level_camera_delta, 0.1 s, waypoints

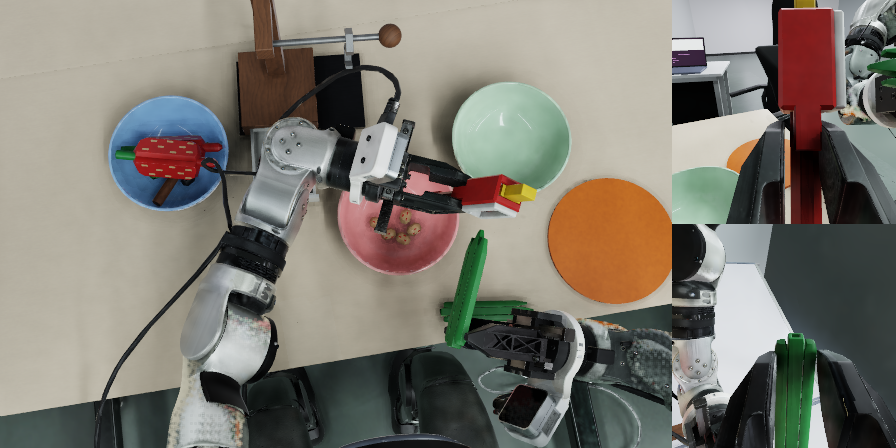R 112 621 24, -88 -47 10, 45 -88 -14, 22. L 123 645 148, 96 -10 -28, -28 0 -96, 15. Camera 816, 0 98 19, 100 0 0

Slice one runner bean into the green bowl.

R506499516500500499495 L500500500499500499485
